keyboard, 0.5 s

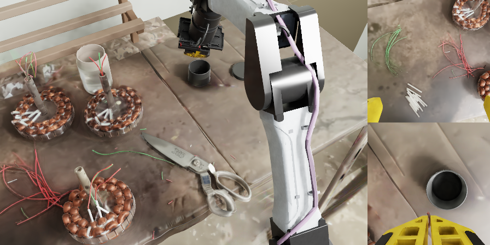R 30 593 684, -14 93 33, 99 16 -4, 2. L -405 395 285, -14 88 45, 95 -1 31, 94. Camera 702, 0 78 62, 100 -1 0

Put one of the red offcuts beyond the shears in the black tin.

R> d1 f31 w16 k2 q5 l3 x2
